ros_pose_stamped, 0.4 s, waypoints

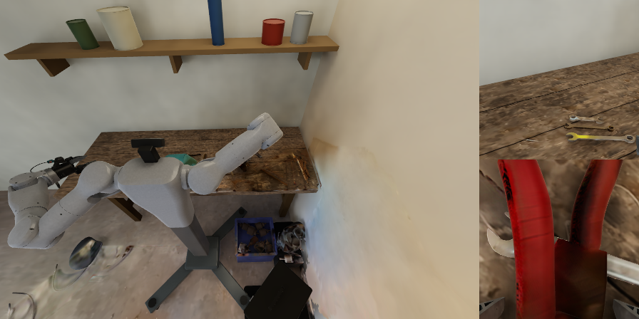R 355 -338 21, 24 19 -95, 63 -78 1, 55. L 248 505 215, 84 -47 -26, -48 -88 3, 83. Camera -399 -332 942, 65 0 -76, -1 -100 -2
right_pose: {position: {x: 0.3549, y: -0.3376, z: 0.0214}, orientation: {x: -0.932, y: -0.328, z: -0.149, w: 0.048}}
right_gripper: {position: 0.0553}
left_pose: {position: {x: 0.2480, y: 0.5050, z: 0.2155}, orientation: {x: 0.770, y: -0.188, z: 0.588, w: 0.163}}
left_gripper: {position: 0.0826}

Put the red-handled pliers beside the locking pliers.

right_pose: {position: {x: 0.3566, y: -0.3361, z: 0.0169}, orientation: {x: -0.931, y: -0.328, z: -0.149, w: 0.049}}
right_gripper: {position: 0.0564}
